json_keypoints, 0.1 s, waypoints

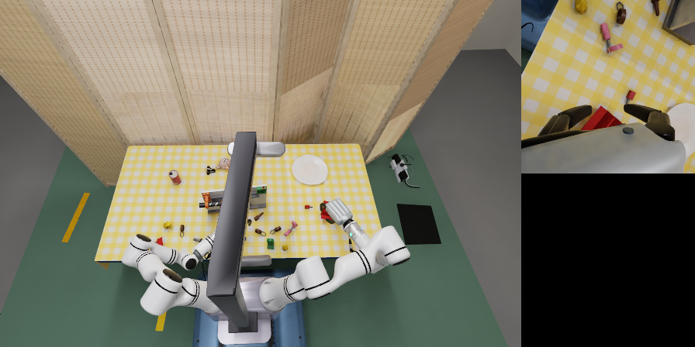R 338 -368 193, 19 32 -93, 86 40 31, 38, tips -7 70 134, -6 129 141, -14 89 85, -32 88 81, -51 93 79. L 320 -8 106, -1 -52 -86, 64 -67 39, 39, tips 13 65 135, 15 126 141, 20 86 84, 37 87 77, 56 94 73. Camera -163 -44 1365, 53 -3 -85, -5 -100 1
{"right": {"points": [315.7, -407.1, 304.1, 313.1, -380.2, 183.6, 363.0, -356.8, 201.7], "thumb": [-7.1, 70.4, 133.9], "index": [-5.6, 129.5, 140.8], "middle": [-13.8, 88.7, 85.3], "ring": [-31.9, 88.1, 81.1], "little": [-51.0, 93.2, 78.5]}, "left": {"points": [321.2, 54.4, 208.9, 338.2, -27.3, 117.7, 300.8, 11.8, 94.7], "thumb": [13.1, 65.4, 134.8], "index": [15.5, 126.0, 141.5], "middle": [20.2, 86.5, 84.0], "ring": [37.4, 87.5, 77.2], "little": [55.5, 93.8, 72.5]}}

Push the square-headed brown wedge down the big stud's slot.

{"right": {"points": [316.0, -408.6, 303.7, 311.1, -381.5, 182.8, 364.9, -356.0, 202.6], "thumb": [-7.1, 71.7, 133.7], "index": [-5.6, 128.3, 140.5], "middle": [-13.9, 88.7, 85.4]}, "left": {"points": [309.9, 105.0, 212.1, 314.7, 17.7, 124.8, 271.3, 53.3, 106.7], "middle": [20.2, 86.5, 83.9]}}
